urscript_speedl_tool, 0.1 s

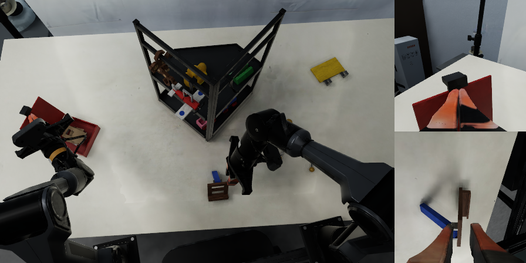R 89 765 121, -23 90 -36, 12 -34 -93, 21. L -457 725 277, -65 17 74, 75 0 66, 0. Camera 874, -1 95 31, 100 1 0

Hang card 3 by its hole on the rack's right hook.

speedl(in_tool([0.000, 0.000, 0.000, 0.00, 0.00, 0.00]), a=5) # right
rq_move(201) # right
speedl(in_tool([-0.011, 0.002, -0.077, -0.09, -0.16, -0.03]), a=5) # left
rq_move(222) # left
